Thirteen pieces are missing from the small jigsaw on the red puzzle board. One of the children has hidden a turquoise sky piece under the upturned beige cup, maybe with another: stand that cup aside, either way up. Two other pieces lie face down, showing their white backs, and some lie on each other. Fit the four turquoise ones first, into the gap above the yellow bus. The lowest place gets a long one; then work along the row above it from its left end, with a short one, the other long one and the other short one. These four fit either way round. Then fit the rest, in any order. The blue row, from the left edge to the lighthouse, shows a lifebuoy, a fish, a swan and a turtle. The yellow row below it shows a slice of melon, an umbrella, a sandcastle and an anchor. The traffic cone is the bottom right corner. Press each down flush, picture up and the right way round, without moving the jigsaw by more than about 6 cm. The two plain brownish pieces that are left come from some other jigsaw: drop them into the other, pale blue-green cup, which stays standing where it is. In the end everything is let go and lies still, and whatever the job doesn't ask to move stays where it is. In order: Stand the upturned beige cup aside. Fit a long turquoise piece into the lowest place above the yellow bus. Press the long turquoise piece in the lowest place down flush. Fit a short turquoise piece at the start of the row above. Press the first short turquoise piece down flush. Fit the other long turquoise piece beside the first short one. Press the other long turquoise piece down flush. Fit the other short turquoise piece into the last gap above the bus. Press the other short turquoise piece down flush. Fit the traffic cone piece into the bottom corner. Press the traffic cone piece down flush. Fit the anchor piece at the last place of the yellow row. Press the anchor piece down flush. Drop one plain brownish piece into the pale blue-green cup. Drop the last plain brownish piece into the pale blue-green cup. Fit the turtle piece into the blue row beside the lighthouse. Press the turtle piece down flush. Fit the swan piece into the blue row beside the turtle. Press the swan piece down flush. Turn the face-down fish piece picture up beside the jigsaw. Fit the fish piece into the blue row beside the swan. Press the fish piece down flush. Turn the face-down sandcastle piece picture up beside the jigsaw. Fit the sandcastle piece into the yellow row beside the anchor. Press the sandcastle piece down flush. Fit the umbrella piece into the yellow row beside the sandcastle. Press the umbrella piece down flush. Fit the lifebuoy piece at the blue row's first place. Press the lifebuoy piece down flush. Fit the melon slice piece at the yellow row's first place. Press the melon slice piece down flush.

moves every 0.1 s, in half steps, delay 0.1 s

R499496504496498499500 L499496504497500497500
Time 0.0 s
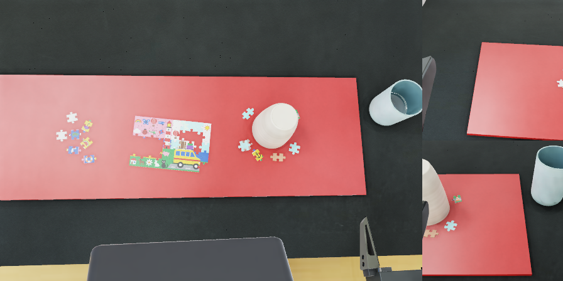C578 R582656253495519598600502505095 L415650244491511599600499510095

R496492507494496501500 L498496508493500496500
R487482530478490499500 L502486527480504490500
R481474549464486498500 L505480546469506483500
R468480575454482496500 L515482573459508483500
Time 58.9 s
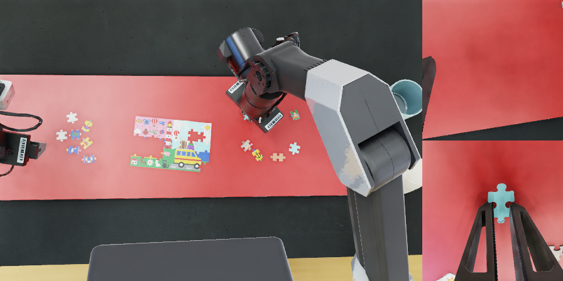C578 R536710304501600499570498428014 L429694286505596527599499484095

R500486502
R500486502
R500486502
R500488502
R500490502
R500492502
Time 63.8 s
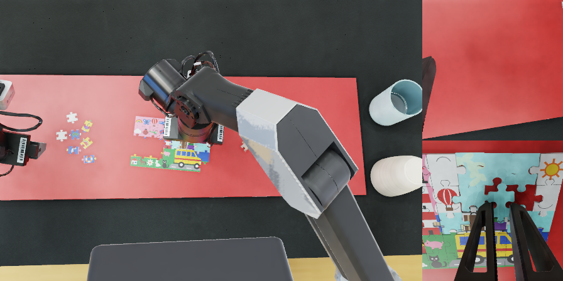C578 R508709292501600499600499492014 L429694286505596527599499484095

R517494496
R510494500
R495500503
R489504504
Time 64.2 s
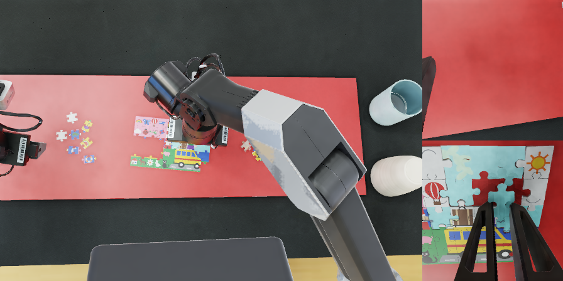C578 R510708291501600500600499492014 L429694286505596527599499484095

R487506505
R487510503
R492506500
R496502501
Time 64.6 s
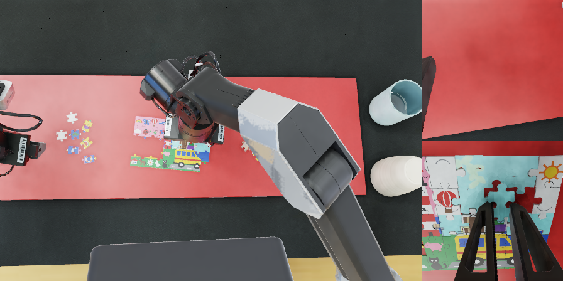C578 R508709292501600500600499492014 L429694286505596527599499484095

hold
hold
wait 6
R498494498
R500486500
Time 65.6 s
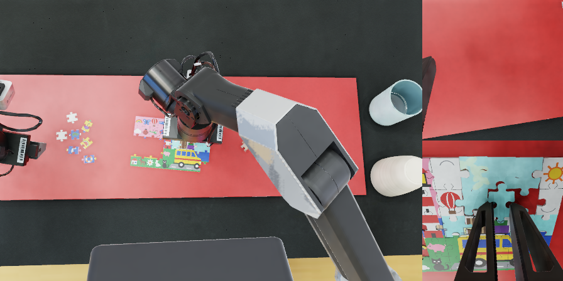C578 R508709292501600500600499492014 L429694286505596527599499484095

R509488498
R519492496
R517494496
R510496500
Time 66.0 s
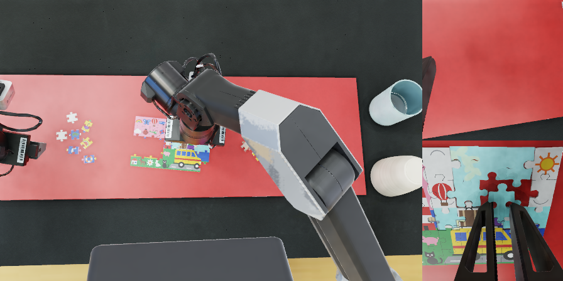C578 R509708291501600499600499492014 L429694286505596527599499484095

R497500503
R491504504
R487506505
R487510505
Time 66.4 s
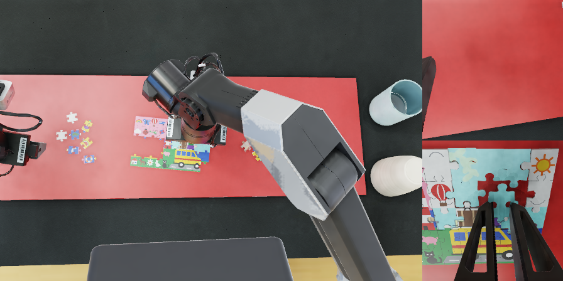C578 R509708292500600500600500492014 L429694286505596527599499484095

R491508502
R496502501
hold
hold
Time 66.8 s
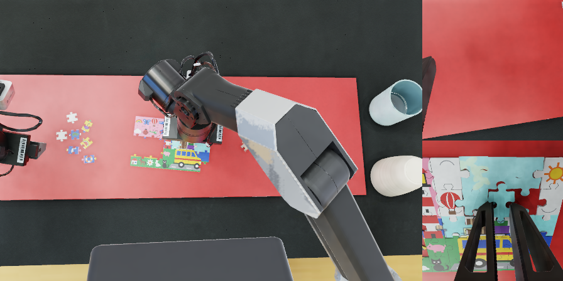C578 R508709292501600500600499492014 L429694286505596527599499484095

hold
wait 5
R500500500500500500514
R500500500500500500505
hold
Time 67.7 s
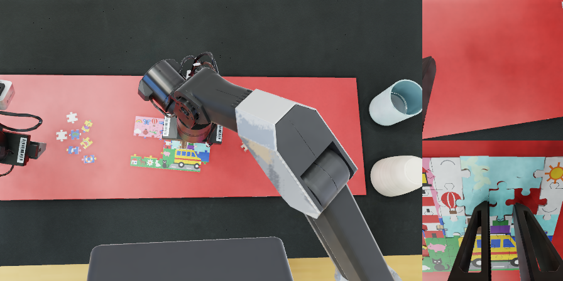C578 R508709292501600500600499492020 L429694286505596527599499484095

hold
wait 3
R500498500
R500496502
R500494502
